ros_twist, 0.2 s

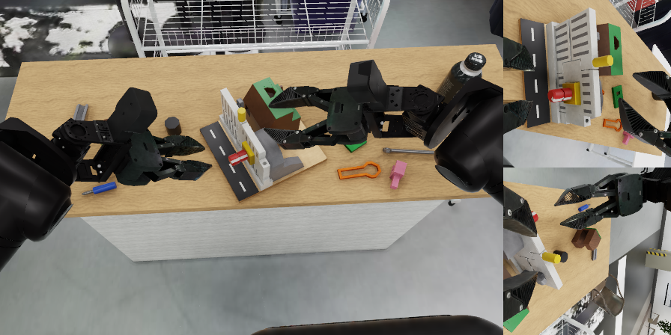R 521 -2 259, 30 85 -42, 95 -25 17, 46. L 478 128 200, 29 -69 -66, -93 -36 -3, 33. Camera 136 55 827, 45 -2 -89, -5 -100 0

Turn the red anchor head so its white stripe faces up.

right_twist: {linear: {x: -0.057, y: -0.108, z: -0.077}, angular: {x: -0.79, y: -0.91, z: 0.90}}
right_gripper: {position: 0.045}
left_twist: {linear: {x: -0.034, y: 0.001, z: -0.016}, angular: {x: 0.35, y: -1.12, z: -0.07}}
left_gripper: {position: 0.034}
